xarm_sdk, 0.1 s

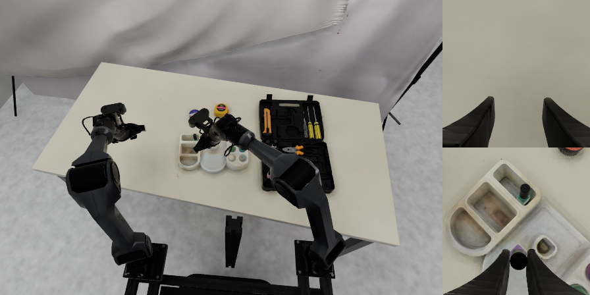R 392 81 138, 35 30 -89, 67 -74 1, 14. L 415 386 136, 36 9 -93, 24 -97 0, 39. Camera -132 15 962, 51 1 -86, 0 -100 -2
right.set_servo_cartesian([392.0, 80.8, 138.0, 179.2, -27.6, 42.5])
right.set_gripper_position(116)
left.set_servo_cartesian([414.5, 385.5, 135.8, -179.8, -21.9, 14.0])
left.set_gripper_position(335)

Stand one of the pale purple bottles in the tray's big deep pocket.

right.set_servo_cartesian([397.8, 103.2, 138.3, 179.4, -28.3, 41.9])
right.set_gripper_position(0)
left.set_servo_cartesian([414.5, 385.5, 135.8, -179.7, -21.9, 13.9])
left.set_gripper_position(340)
